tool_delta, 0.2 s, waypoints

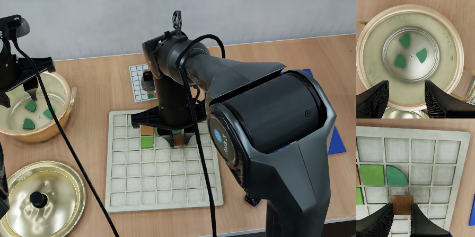R 2 622 328, 8 99 -13, 100 -7 7, 24. L -294 538 372, -4 99 10, 94 0 34, 44. Camera 655, 0 86 52, 100 0 0

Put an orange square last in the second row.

R500497500500501501494 L499500500500500500499
